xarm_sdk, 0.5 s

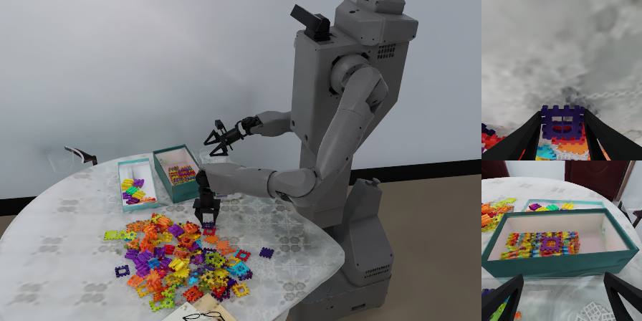R 449 -246 141, 93 -2 -37, -2 -100 0, 89. L 562 90 20, 2 15 -99, -91 42 4, 47. Camera 942 1492 1309, -29 -77 -56, -94 35 0
right.set_servo_cartesian([449.3, -246.2, 141.0, -179.9, -68.0, -1.0])
right.set_gripper_position(843)
left.set_servo_cartesian([561.7, 89.6, 20.2, 177.5, 8.2, -115.1])
left.set_gripper_position(442)

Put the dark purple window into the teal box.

left.set_servo_cartesian([561.3, 88.8, 48.2, 177.7, 8.2, -115.1])
left.set_gripper_position(342)
